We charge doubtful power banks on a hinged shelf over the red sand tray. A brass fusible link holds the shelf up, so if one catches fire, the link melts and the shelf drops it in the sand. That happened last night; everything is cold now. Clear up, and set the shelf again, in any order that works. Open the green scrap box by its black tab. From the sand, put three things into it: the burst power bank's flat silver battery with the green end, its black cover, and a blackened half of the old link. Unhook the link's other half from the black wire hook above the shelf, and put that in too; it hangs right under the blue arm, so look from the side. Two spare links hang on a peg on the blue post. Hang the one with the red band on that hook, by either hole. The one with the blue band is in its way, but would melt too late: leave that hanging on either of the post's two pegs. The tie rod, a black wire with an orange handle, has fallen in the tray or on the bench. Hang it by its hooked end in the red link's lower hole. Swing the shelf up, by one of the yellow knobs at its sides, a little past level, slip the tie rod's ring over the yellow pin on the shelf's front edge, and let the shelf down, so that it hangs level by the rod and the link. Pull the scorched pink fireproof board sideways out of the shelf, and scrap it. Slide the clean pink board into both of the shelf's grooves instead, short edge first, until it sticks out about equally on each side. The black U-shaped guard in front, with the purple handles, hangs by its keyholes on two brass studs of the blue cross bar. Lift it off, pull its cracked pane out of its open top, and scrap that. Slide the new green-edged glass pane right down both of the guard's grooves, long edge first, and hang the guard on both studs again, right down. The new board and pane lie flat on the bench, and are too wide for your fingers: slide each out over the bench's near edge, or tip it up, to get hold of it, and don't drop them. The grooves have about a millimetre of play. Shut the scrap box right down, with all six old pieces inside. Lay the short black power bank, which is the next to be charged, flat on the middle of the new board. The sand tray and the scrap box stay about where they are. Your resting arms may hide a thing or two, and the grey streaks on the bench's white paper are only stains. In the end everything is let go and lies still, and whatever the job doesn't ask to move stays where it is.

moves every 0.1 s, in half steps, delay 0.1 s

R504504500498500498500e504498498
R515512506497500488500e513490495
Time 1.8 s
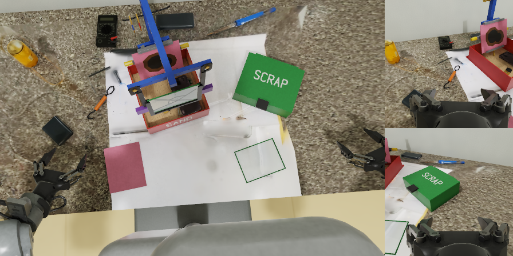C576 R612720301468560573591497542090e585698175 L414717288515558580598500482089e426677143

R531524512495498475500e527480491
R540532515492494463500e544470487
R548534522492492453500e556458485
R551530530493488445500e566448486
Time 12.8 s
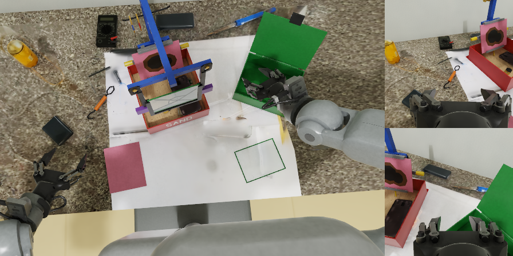C576 R541718346467567566587493550059e633616258 L414717288515558580598500482089e426677143

R448528463
R450528466498502498506
R445526469500508498506
R423532456498504500505
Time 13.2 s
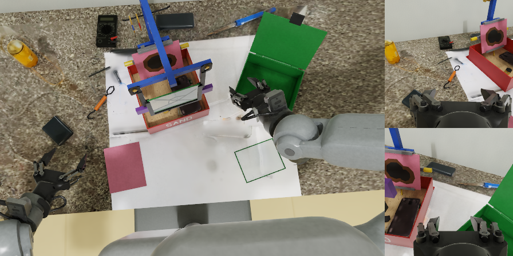C576 R532722341471567568589492545065e625616272 L414717288515558580598500482089e426677143

R446526465
R445524469498504500500
R441522473500510500500
R418526460498508500500
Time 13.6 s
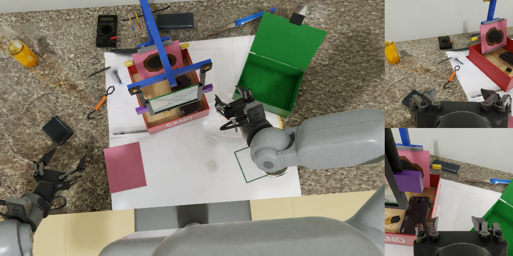C576 R521727335476567571592492539068e612621287 L414717288515558580598500482089e426677143

R441520469
R439520474498504500507
R438520478498512500507
R415524470498510500506
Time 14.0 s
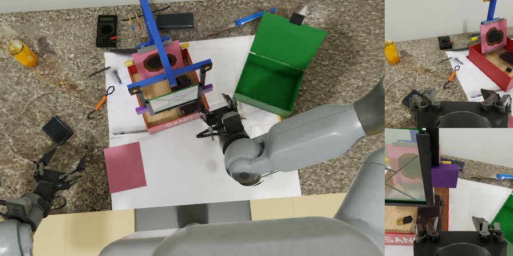C576 R512730331481567571594491533071e598628297 L414717288515558580598500482089e426677143

R416532478498508500505
R419540488498510500500
R444530495498508500500e419526522
R457534507e442518513
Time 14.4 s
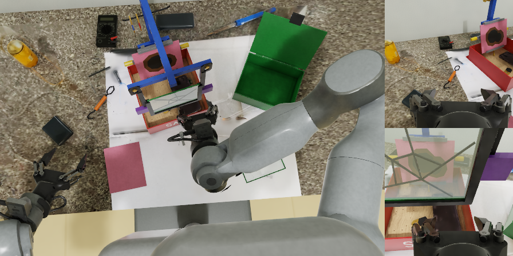C576 R499735329488568572596491525077e580637305 L414717288515558580598500482089e426677143

R471538525500502498500
R481540528500506498500
R481534520
R486528516
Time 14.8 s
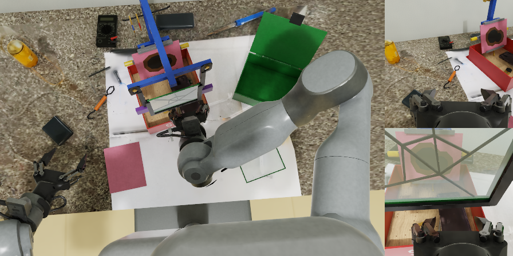C576 R494743334490568573597490522078e571641307 L414717288515558580598500482089e426677143

R492522515498502500500
R495518511
R493514509
R493514505
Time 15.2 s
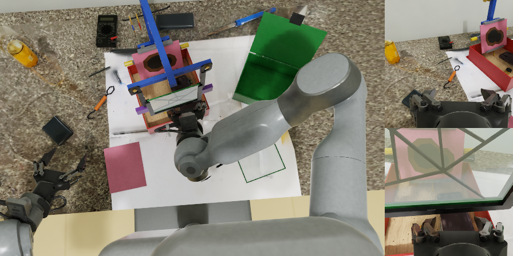C576 R493746337491568572597490522078e570643307 L414717288515558580598500482089e426677143

R495512505
R496510503
R496510503
R496512503498502500500
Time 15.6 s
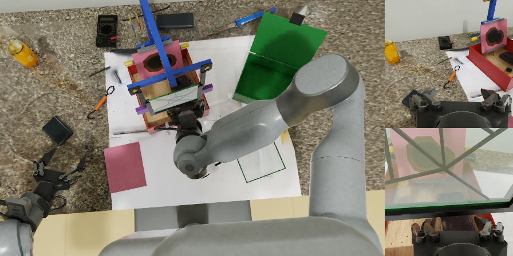C576 R492747338491568572597490522078e570644307 L414717288515558580598500482089e426677143

R496510502
R494504499
R494502497
R496502498
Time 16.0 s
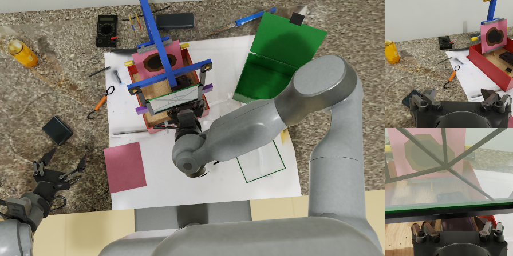C576 R492748339492569572597490521078e569645307 L414717288515558580598500482089e426677143

R496502498
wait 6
R501508510504500500500
R499516522506500501500
R501524524
R499524524
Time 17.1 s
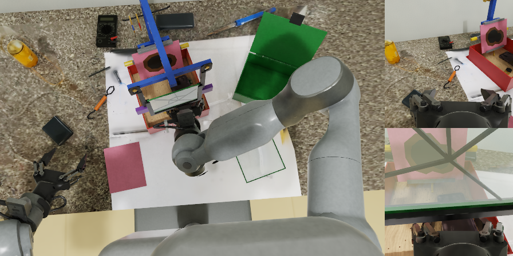C576 R492750341491567573597491521078e569646307 L414717288515558580598500482089e426677143

R500518520
R502514514e507522495
R501510510e509520493
R503510508
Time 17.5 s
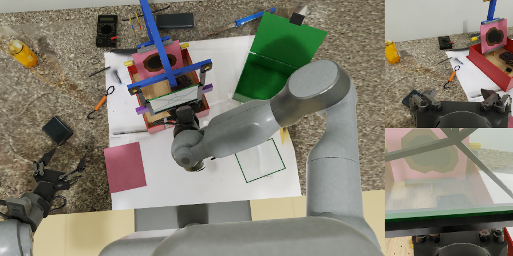C576 R491754345491567573597490521078e568649306 L414717288515558580598500482089e426677143

R503506506
R503502504
R504500502502500500460
R504498502502500500460
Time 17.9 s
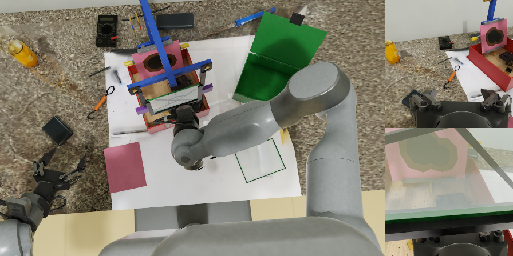C576 R491755345491567574597490521074e569650306 L414717288515558580598500482089e426677143

R504500500500500500460
R504500500500502500460
R504500500500502500460
R502490496504500500490
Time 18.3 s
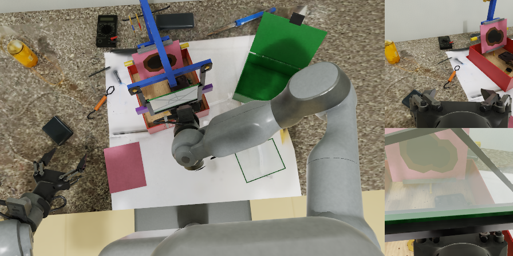C576 R491755346491567574597491521071e569651306 L414717288515558580598500482089e426677143

R499482494510500503490
R497476492512500503490
R495476489512500503490
R497486492506500503490e507514495
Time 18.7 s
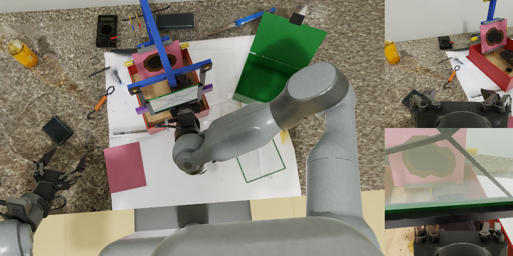C576 R491750345490561579598491519071e569651306 L414717288515558580598500482089e426677143

R498496496e511514495
R504500498
R504500500
hold
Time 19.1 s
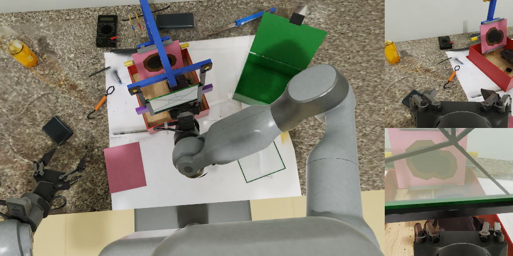C576 R490750344489561579598492520071e569652305 L414717288515558580598500482089e426677143

hold
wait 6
R496482500512494503490
R492466501521488507490
R494462497524484505490
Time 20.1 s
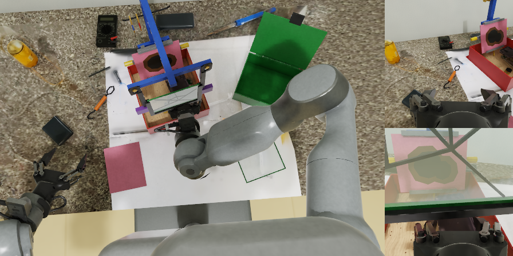C576 R489747344486556582597493522071e570653305 L414717288515558580598500482089e426677143

R496458500524484505490e540522487
R498456498523484507490e557530479
R513466493519486508490
R521466490518482504490
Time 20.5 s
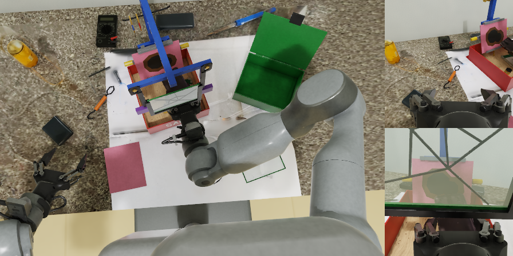C576 R487737344473539588594493532071e577655303 L414717288515558580598500482089e426677143

R527464491516480500490e578498473
R539466493512480499490e599494464
R555478493504484498490
R563490496501484494490
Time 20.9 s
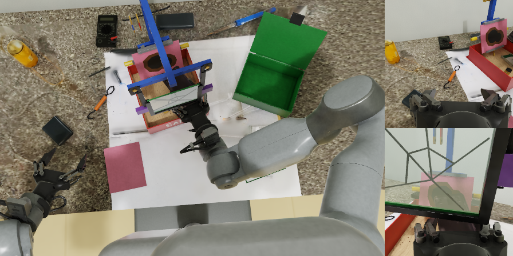C576 R491730342459530586588490546071e591653298 L414717288515558580598500482089e426677143

R560488503501482494490e590452458
R568494508499482494490e597448447
R579500512495482491490
R585504516493482491490
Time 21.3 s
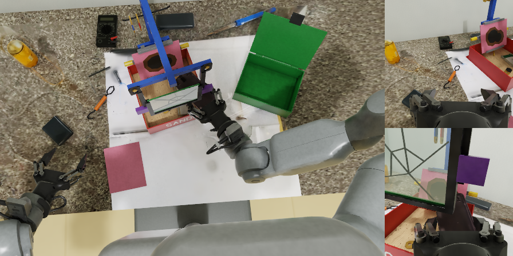C576 R501730340447533578580488559071e607644290 L414717288515558580598500482089e426677143

R588504521493484491490
R570502521497492494490
R568502522497492494490e551470446
R569508516493486493490e552470440
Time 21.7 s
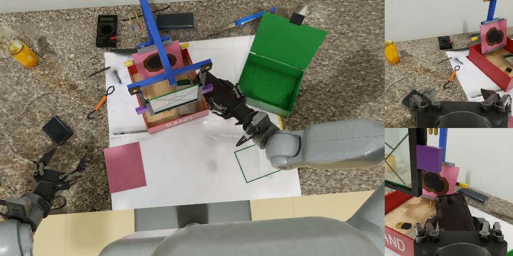C576 R514732341439540568570488570071e621633279 L414717288515558580598500482089e426677143

R586508524493490491490
R583508526495492491490
R580508524495490491490
R574508523495492491490
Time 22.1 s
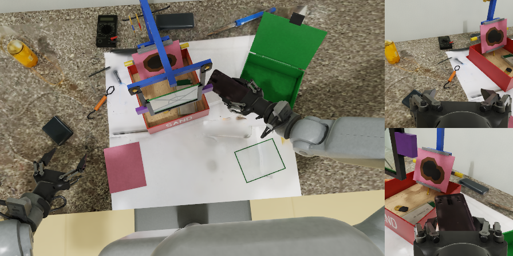C576 R527734343436547560563488577071e628628270 L414717288515558580598500482089e426677143

R574508523495492491490
R574512521493492491490
R556508521497496494490
R552510520497496494490
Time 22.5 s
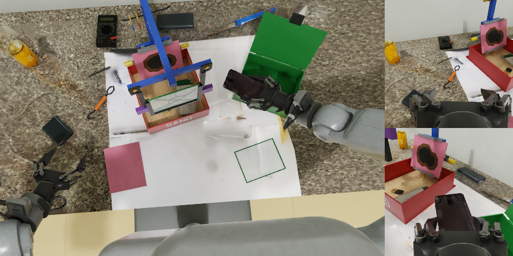C576 R540737346435554554557488581071e631625264 L414717288515558580598500482089e426677143

R559518515493492493490
R550512518497496494490
R542514519497496494490
R541524513495492493490
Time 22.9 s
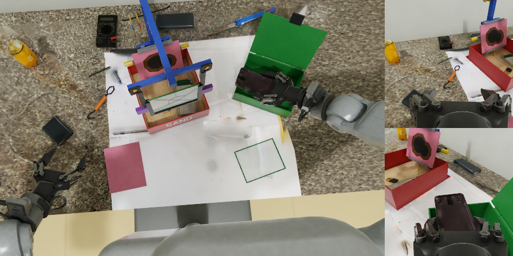C576 R550741348435558548553489584071e631625264 L414717288515558580598500482089e426677143

R547536524495492491490
R538544521493492489490
R522552521493490489490
R511552522493490489490
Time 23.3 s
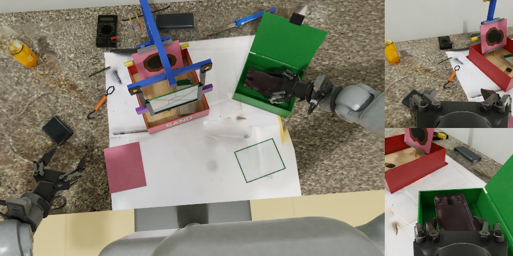C576 R557747352436564543548489587071e629625268 L414717288515558580598500482089e426677143

R503548512495494493490
R498540504
R496526498
R498516500
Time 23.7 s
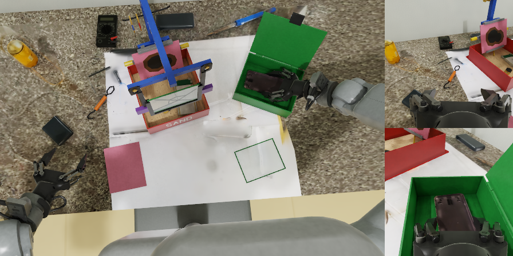C576 R559756354437567539545490589071e624628275 L414717288515558580598500482089e426677143

R496504503
R496500503
R498498502500498500514
R498498502500498500508
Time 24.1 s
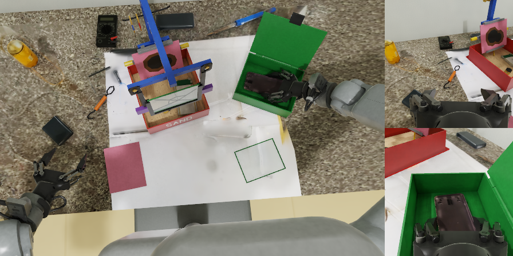C576 R559757354437568539545490589071e624629276 L414717288515558580598500482089e426677143

R498498502500500500506
hold
hold
hold
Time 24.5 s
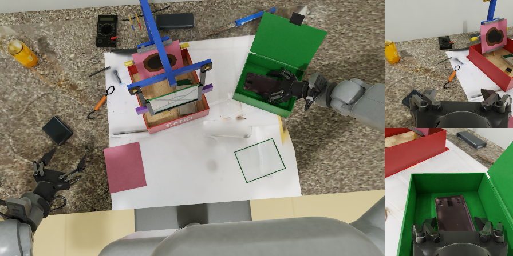C576 R559757354437568539545490589078e624628275 L414717288515558580598500482089e426677143

R504472497
R511446493
R517428494
R519426494
R512452497
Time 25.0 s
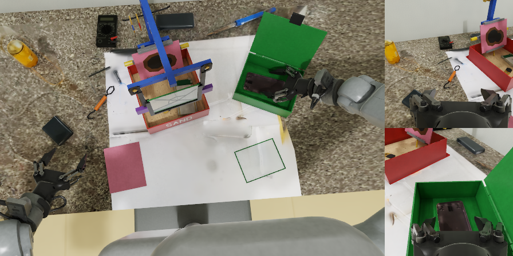C576 R560748352438568538544491589078e628624270 L414717288515558580598500482089e426677143

R506478503
R502498496
R502502496
hold
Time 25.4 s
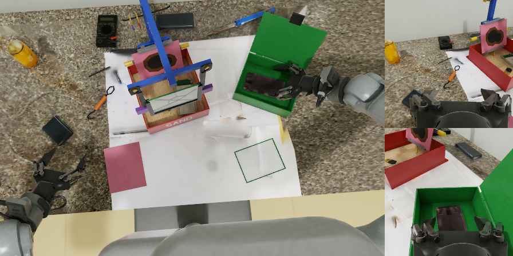C576 R561743353437568539545490589078e630622265 L414717288515558580598500482089e426677143

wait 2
R476470481498514500500
R452440464496530502500
R424432459499530506500
R423450469501528506500
